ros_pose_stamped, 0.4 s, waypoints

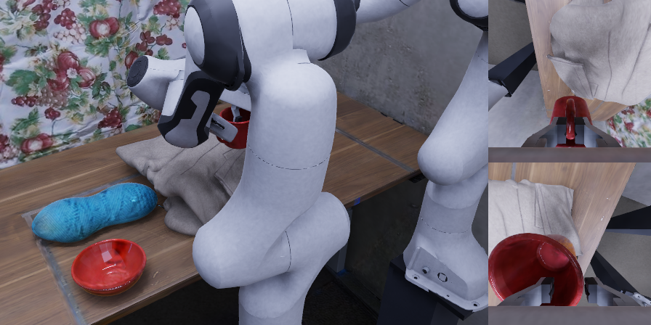R 423 1 282, -1 22 -98, -94 -32 -6, 36. L 446 71 277, 9 -69 -72, 99 14 -1, 9. Camera -455 628 856, 69 -49 -54, -58 -82 0
right_pose: {position: {x: 0.4228, y: 0.0005, z: 0.2821}, orientation: {x: -0.811, y: 0.575, z: 0.066, w: 0.086}}
right_gripper: {position: 0.0361}
left_pose: {position: {x: 0.4460, y: 0.0714, z: 0.2766}, orientation: {x: 0.608, y: 0.699, z: -0.250, w: 0.281}}
left_gripper: {position: 0.0088}

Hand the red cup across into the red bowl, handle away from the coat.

right_pose: {position: {x: 0.4224, y: -0.0024, z: 0.2789}, orientation: {x: -0.809, y: 0.578, z: 0.070, w: 0.080}}
right_gripper: {position: 0.0359}
left_pose: {position: {x: 0.4484, y: 0.0755, z: 0.2789}, orientation: {x: 0.605, y: 0.701, z: -0.249, w: 0.284}}
left_gripper: {position: 0.0000}
